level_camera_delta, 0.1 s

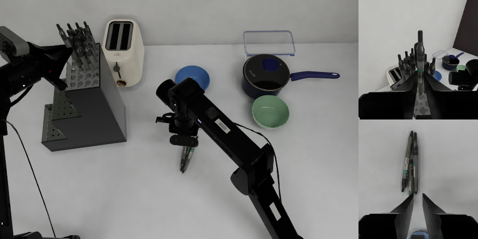R 5 835 364, 0 100 -1, -99 0 17, 15. L -255 483 412, 61 24 76, 78 0 -63, 10. Camera 902, -1 90 44, 100 1 0

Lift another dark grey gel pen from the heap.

R500502500500500500499 L500500500500500500490
